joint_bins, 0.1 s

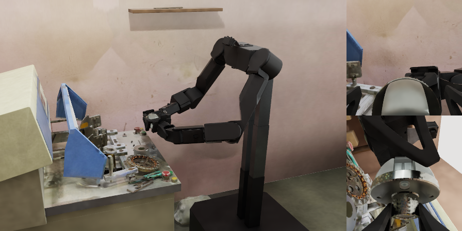R joints -26 20 31 -61 42 -10 -63, 498 -91 155, 28 93 24, 12 -28 95, 30. L joints 35 -11 -38 60 21 -49 23, 495 -56 187, 25 -94 22, -97 -26 -1, 99. Camera 996 1621 834, -32 -88 -34, -94 35 0

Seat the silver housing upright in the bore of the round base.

128 128 128 128 128 127 128 0 127 128 128 126 128 128 129 255
